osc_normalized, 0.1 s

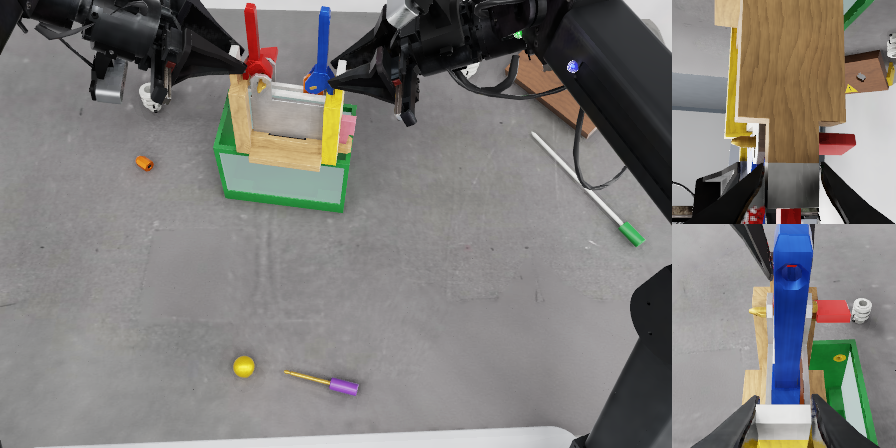R 405 -43 264, 12 85 -51, 99 -17 -4, 22. L 426 69 266, 7 -85 -53, 99 11 -4, 23. Camera 1 4 704, 46 -7 -89, -4 -100 5

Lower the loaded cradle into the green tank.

[0.026, 0.003, -0.006, -0.004, 0.002, 0.004, 1.00, 0.025, 0.003, -0.003, 0.005, -0.008, 0.004, 1.00]
